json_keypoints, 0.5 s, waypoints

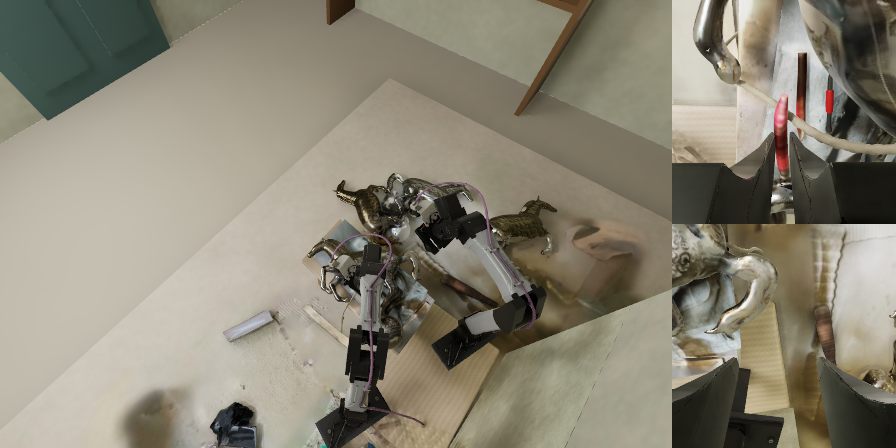R 297 -261 206, 43 3 -90, 22 -97 7, 60. L 303 10 80, 28 11 -95, 38 -93 0, 10. Camera 17 285 1257, 42 -25 -87, -51 -86 0
{"right": {"points": [245.2, -265.3, 314.5, 288.6, -222.4, 203.7, 305.9, -300.1, 209.2]}, "left": {"points": [269.2, -3.5, 194.7, 308.3, -4.0, 80.2, 296.8, 24.1, 80.2]}}

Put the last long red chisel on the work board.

{"right": {"points": [245.4, -265.1, 314.5, 288.7, -222.1, 203.6, 306.1, -300.5, 209.2]}, "left": {"points": [260.9, -0.8, 137.0, 297.3, 6.4, 22.4, 289.6, 24.8, 22.9]}}
